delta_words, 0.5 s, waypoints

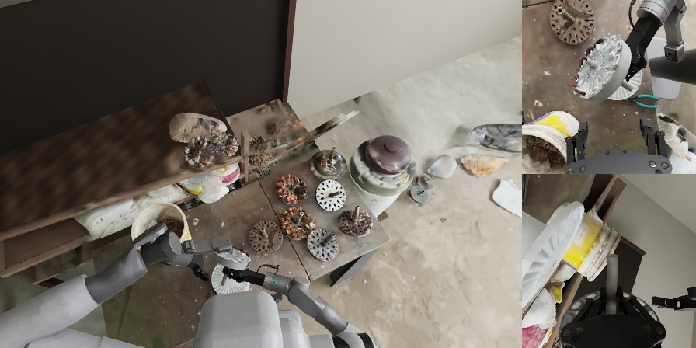R -130 1101 251, -96 6 28, -20 -82 -53, 12. L -182 981 243, 26 96 10, 29 2 -96, 72. Camera 1276, -1 87 50, 100 1 0

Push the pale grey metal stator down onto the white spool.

R left 3 up 20 near 4 tipaway 40 ccw 2 tipright 9 close 12 L right 8 up 2 near 9 tipnear 1 cw 1
